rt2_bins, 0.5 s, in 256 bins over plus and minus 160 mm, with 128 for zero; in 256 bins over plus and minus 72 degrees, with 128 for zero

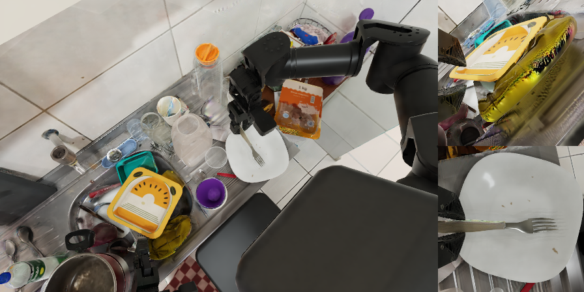R 356 -227 184, -10 2 -99, 18 98 0, 18. L 294 272 174, 77 -15 -62, -36 71 -61, 27. Camera 175 43 925, 24 -22 -95, -67 -75 0

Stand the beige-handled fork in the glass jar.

0 159 154 169 135 103 150 255 128 128 128 128 128 128 180
